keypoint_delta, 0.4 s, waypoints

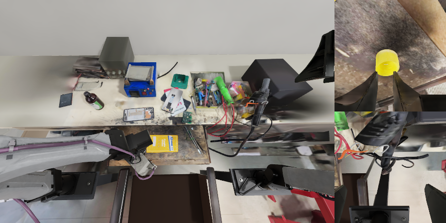R 433 245 235, -2 87 49, 100 2 1, 87. L -180 585 82, -2 100 -1, -63 -2 -78, 16. Camera 633, 1 89 45, 100 -1 0

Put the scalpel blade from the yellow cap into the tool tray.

L499518499503501503497501497
